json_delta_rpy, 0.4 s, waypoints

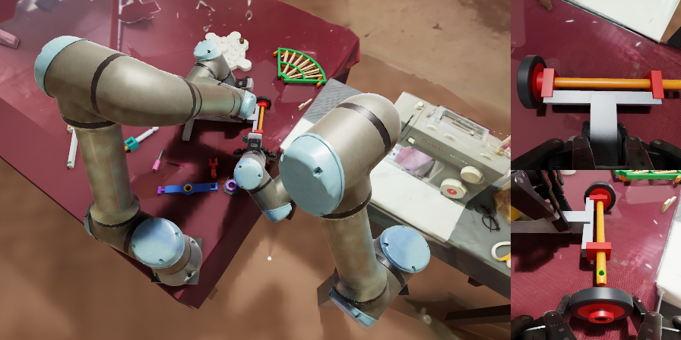R 380 69 31, 69 -5 -72, -7 -100 0, 64. L 524 117 40, -4 -34 -94, -100 8 2, 29. Camera -198 44 975, 47 3 -88, 3 -100 -1

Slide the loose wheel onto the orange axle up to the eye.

{"right": {"position": {"x": 2.7, "y": -1.0, "z": -2.5}, "grip": 0.28}, "left": {"rotation": {"roll": 0.1, "pitch": 0.1, "yaw": 0.0}, "grip": 0.00}}
